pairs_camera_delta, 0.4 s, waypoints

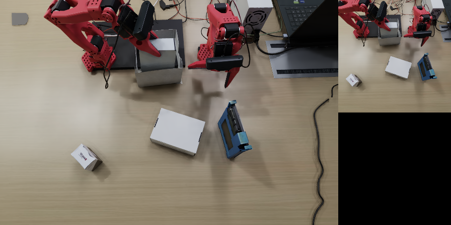R -31 -166 557, 56 41 72, 2 86 -51, 41. L 151 -83 620, 5 71 70, 100 0 -7, 116. Camera 605, -1 -35 -94

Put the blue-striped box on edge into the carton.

R: position x=-1 y=+12 z=+15 rotation rx=-0.4 ry=+1.4 rz=-0.6 grip=-5 | L: position x=+0 y=-1 z=+3
